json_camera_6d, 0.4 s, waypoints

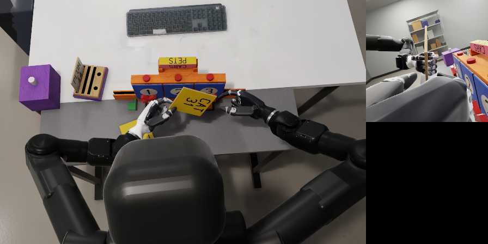R 117 -60 987, -100 1 -8, -5 -81 58, 32, tips -22 89 167, -23 140 175, -27 102 120, -46 104 116, -64 103 111. L -21 -51 989, 94 -25 -23, -7 -81 58, 4, tips -5 98 162, -4 129 171, 7 100 122, 26 105 118, 44 108 116. Camera 1146, -2 -31 -95
{"right": {"position": [0.117, -0.060, 0.987], "rotation": [0.061, -0.587, -0.807, -0.054, -0.810, 0.585], "gripper": 0.032, "thumb": [-0.022, 0.089, 0.167], "index": [-0.023, 0.140, 0.175], "middle": [-0.027, 0.102, 0.120], "ring": [-0.046, 0.104, 0.116], "little": [-0.064, 0.103, 0.111]}, "left": {"position": [-0.021, -0.051, 0.989], "rotation": [0.329, 0.535, 0.779, -0.070, -0.808, 0.585], "gripper": 0.004, "thumb": [-0.005, 0.098, 0.162], "index": [-0.004, 0.129, 0.171], "middle": [0.007, 0.100, 0.122], "ring": [0.026, 0.105, 0.118], "little": [0.044, 0.108, 0.116]}}

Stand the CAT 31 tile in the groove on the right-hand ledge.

{"right": {"position": [0.098, -0.057, 0.985], "rotation": [0.267, -0.591, -0.761, -0.023, -0.793, 0.608], "gripper": 0.039, "thumb": [-0.022, 0.090, 0.167], "index": [-0.023, 0.140, 0.175], "middle": [-0.027, 0.102, 0.120], "ring": [-0.046, 0.104, 0.116], "little": [-0.064, 0.103, 0.111]}, "left": {"position": [-0.029, -0.054, 0.985], "rotation": [0.614, 0.471, 0.633, -0.037, -0.784, 0.619], "gripper": 0.000, "thumb": [-0.005, 0.098, 0.162], "index": [-0.004, 0.129, 0.171], "middle": [0.007, 0.100, 0.122], "ring": [0.026, 0.105, 0.118], "little": [0.044, 0.108, 0.116]}}
